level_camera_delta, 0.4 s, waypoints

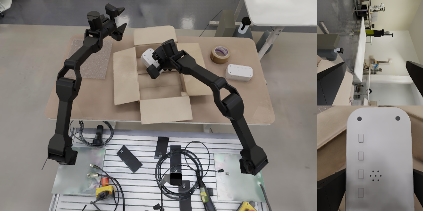R -22 798 642, -56 66 51, 68 0 74, 71. L -186 680 854, 62 7 78, 4 -100 6, 86. Camera 904, -1 90 44, 100 1 0

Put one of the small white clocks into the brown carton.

R497524504500500500492 L498500501501500501500
